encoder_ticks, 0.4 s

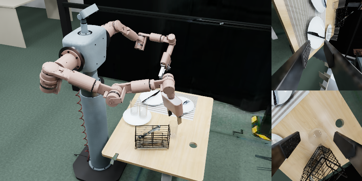R joints -21 100 79 -33 16 90 -36, 626 -101 149, 16 21 -97, 79 -62 -1, 82. L joints -113 -41 112 -79 -108 88 1, 402 403 118, -6 -83 -55, -5 -55 83, 30. Camera 784 -1241 1123, -28 78 -56, 94 34 0
1807,3186,2950,1674,2227,3071,1636,82,765,1576,3319,1152,815,3053,2057,30

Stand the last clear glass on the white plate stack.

1788,3186,2947,1688,2224,3041,1629,82,765,1576,3319,1152,815,3053,2057,30
